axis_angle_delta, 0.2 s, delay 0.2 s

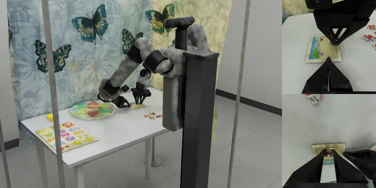R 428 -97 33, 2 9 -100, 19 98 9, 28. L 462 -41 16, -14 -82 -55, -98 21 -6, 0. Camera -1113 1165 818, 72 -60 -34, -64 -77 0

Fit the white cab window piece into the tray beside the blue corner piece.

right position: 2.3 1.1 -0.3; rotation: 0.57 -0.01 0.82 1.3; gripper: 2.2
left position: -1.2 0.9 -2.1; rotation: 0.72 0.69 0.02 3.0
